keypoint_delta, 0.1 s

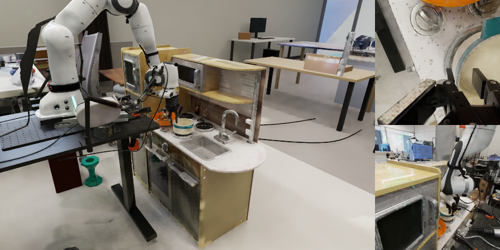R -79 565 1357, 6 100 4, 94 -6 33, 30. Camera 718, 0 40 92, 100 0 0

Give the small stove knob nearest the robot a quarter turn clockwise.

R483478486510499518490495531
